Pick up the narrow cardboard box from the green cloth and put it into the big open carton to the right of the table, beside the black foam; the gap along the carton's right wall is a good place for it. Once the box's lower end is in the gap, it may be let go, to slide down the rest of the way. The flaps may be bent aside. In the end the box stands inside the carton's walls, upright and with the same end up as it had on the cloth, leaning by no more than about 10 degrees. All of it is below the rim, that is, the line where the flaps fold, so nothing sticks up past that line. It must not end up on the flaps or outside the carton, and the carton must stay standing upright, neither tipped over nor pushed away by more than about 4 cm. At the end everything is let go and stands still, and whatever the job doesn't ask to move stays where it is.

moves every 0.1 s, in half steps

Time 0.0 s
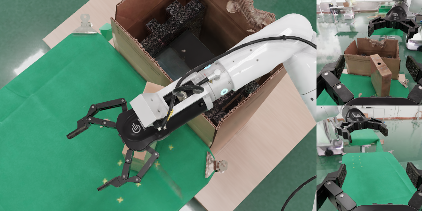C574 R466688275415511448448496585100e587686293 L447686263559513580580506440099e415682141

R508512511508496493500
R516524525516494486500
R522530539525490482500
R528536545530488477500
R527532544530488477500e476406546
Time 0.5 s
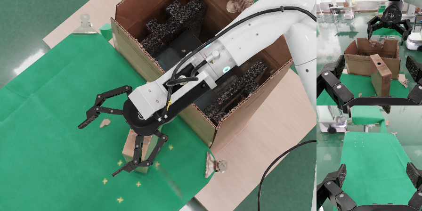C574 R471697281423533445439490579100e581676301 L447686263559513580580506440099e415682141

R525530538530488477500e484390539
R527532548530490477500
R526528550532490478500
R523530542530490477500
R517528532530486477500
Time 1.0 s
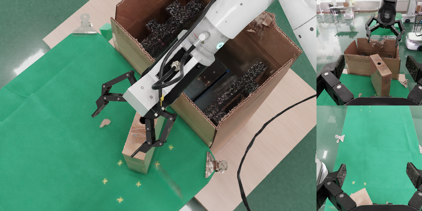C574 R478707291439561450429485569100e575652307 L447686263559513580580506440099e415682141

R517532532530486477500
R517532532530486477500
R517534532530488477500
R516536529531486476500
R515538526531486476500
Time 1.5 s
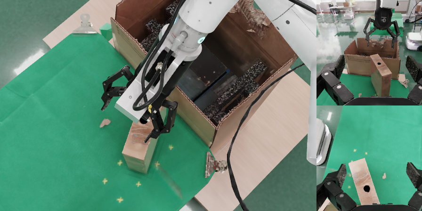C574 R484717299459584463419485556100e565638308 L447686263559513580580506440099e415682141

R515538526531486476500e459446492
R515538526530486477500e458442489
R512532524530486477500
R510534524530486477500
R511536522529484475500
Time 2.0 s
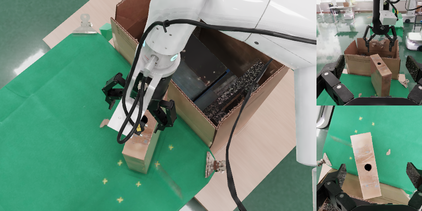C574 R488727306482597484411491544100e555628306 L447686263559513580580506440099e415682141

R505522512517490484500e460466486
R502518510516490488500e465466484
R504518514518492487500
R503520511519490485500
R501512507512492490500
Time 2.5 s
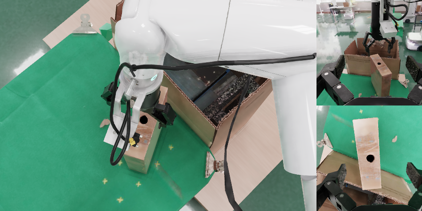C574 R490732309495600497407496536100e545622303 L447686263559513580580506440099e415682141

R502510505510494494500
R502512505511496492500e476480485
R502514505511494492500e468478483
R500510504511494492500
R502512505509494491500
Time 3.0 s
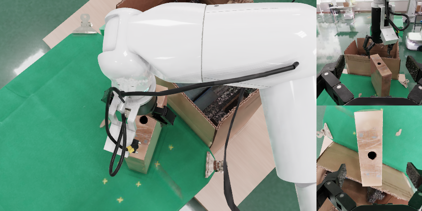C574 R491735310501600505406499533100e540619300 L447686263559513580580506440099e415682141

R500510504508494493500
R499506502505496496500
hold
hold
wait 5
R508524502
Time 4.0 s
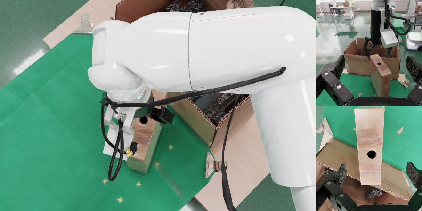C574 R491737311504600509405501530100e537619299 L447686263559513580580506440099e415682141

R513548505497500501500
R515558501495500502482
R512552504496502503482
R506542501499502502487
R504522500
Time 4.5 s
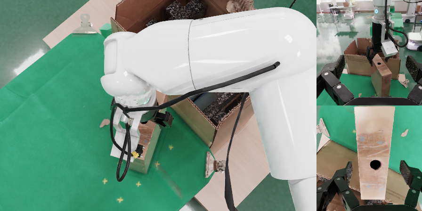C574 R493748311503600507404501530082e538625302 L447686263559513580580506440099e415682141

R503518499497502501484
R502520501499502502484
R504520502500502500489
R504516502e504522509
R502516501e506524510
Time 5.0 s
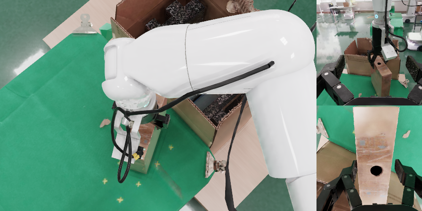C574 R493752311503600508404501529067e537628303 L447686263559513580580506440099e415682141

R502518501
R505516503
R502510501
R504504502499504502460
R504504502499504502460
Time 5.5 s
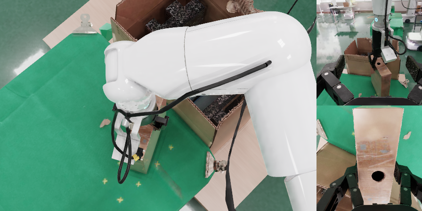C574 R493755311503600507404501529052e537631304 L447686263559513580580506440099e415682141

R504502502499502502460
R504502502499502502460
R504502502499502502460
R501502503500502500460
R501502503500502500460
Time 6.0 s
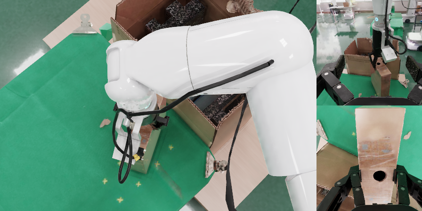C574 R493755311503600507405501530046e538630304 L447686263559513580580506440099e415682141

R503504504
R504504502
R504502502
R501482503
R501460503
R496420500504488500490
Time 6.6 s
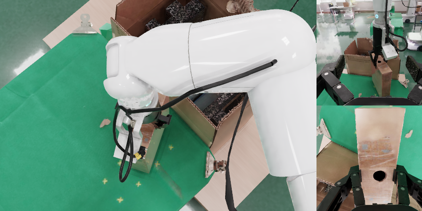C574 R494750311504600507404502529046e538628303 L447686263559513580580506440099e415682141

R486390497507476499490
R483390493508468498490
R484402492510464498490
R486416492510462498490
R488424493509462496490
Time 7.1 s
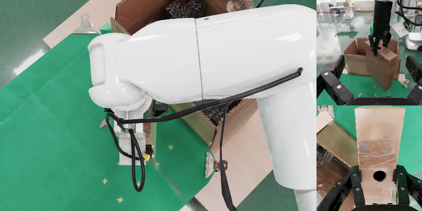C574 R492727310503599515400504498046e538614297 L447686263559513580580506440099e415682141

R489430494509462496490
R489432494508462498490e500448466
R490434497506462497490e504446463
R490434502507464495490
R489430503507464495490
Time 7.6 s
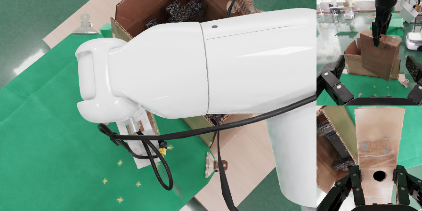C574 R490711309502598522407510464045e538603290 L447686263559513580580506440099e415682141

R490426502505462496490
R490428506504470497490e504460466
R491434509503480499490e501462464
R494460506502492501490
R496484503
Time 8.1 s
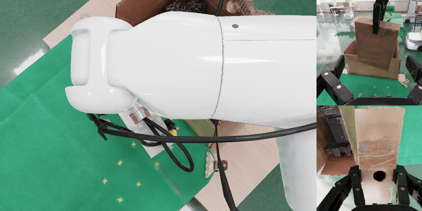C574 R488698310500597524417513446045e538597284 L447686263559513580580506440099e415682141

hold
hold
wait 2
R514492516
R532484533
R548482550500502500490
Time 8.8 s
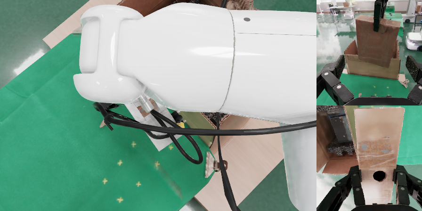C574 R492696313500597524418514445045e541597285 L447686263559513580580506440099e415682141

R553484558e546494506
R553488558499502502490e547492505
R551490554501500503490
R551494554
R552498555499500502490
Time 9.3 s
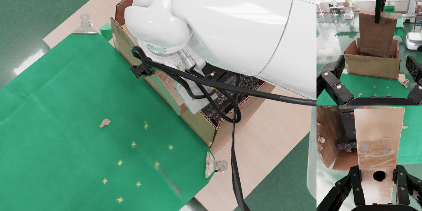C574 R505693327500597525419515443045e551597287 L447686263559513580580506440099e415682141

R554504556499500502490
R554510556500500500490e536508510
R554512556498498499490e533506506
R530504534
R528510533
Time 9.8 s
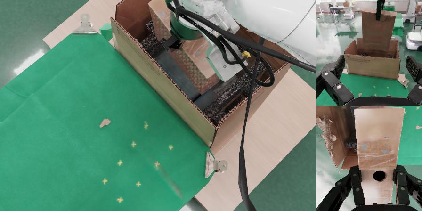C574 R516695339501597525421516441045e558599290 L447686263559513580580506440099e415682141

R537520542499498502490
R552526555500498500490
R552534552e532518512
R546536549499498502490e530518511
R544538549
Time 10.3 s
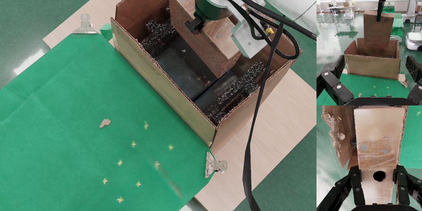C574 R527701351500597525424516437045e563604293 L447686263559513580580506440099e415682141

R543544548499500502490
R544550546500498500490
R543552543
R539556541
R536560539500500500490
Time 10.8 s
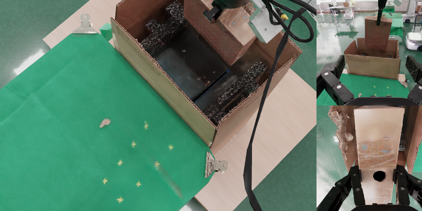C574 R536713362500597525426517435045e568612298 L447686263559513580580506440099e415682141

R535562537
R534566534
R532568533
R530570529
R529572527
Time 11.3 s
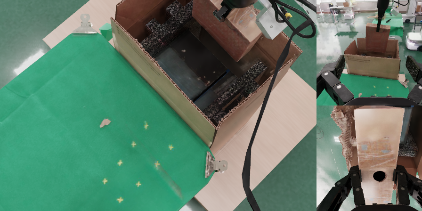C574 R542728371500597526426518435046e570621303 L447686263559513580580506440099e415682141

R525572525
R525574522
R519576519
R517576516
R515570515
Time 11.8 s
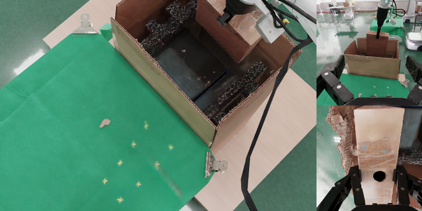C574 R546745376500597525427518434046e569632306 L447686263559513580580506440099e415682141

R516572513
R514576512
R512558507
R512558504
R507564508
